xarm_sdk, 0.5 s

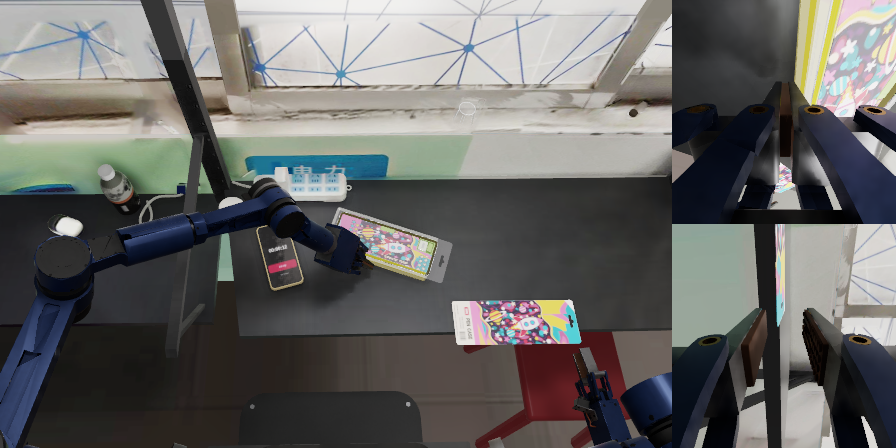R 254 -544 10, 99 9 -7, 7 0 100, 26. L 459 -80 49, 11 -49 -87, 89 -33 30, 0. Camera -18 16 1183, 46 -2 -89, -2 -100 2
right.set_servo_cartesian([254.1, -544.0, 9.8, 93.9, -0.3, 95.3])
right.set_gripper_position(291)
left.set_servo_cartesian([458.9, -79.8, 48.6, 160.8, 23.6, 61.6])
left.set_gripper_position(0)

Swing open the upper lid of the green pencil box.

right.set_servo_cartesian([304.1, -560.9, 69.0, 95.8, 12.1, 83.4])
right.set_gripper_position(353)
left.set_servo_cartesian([465.5, -82.1, 47.6, 160.9, 23.6, 61.8])
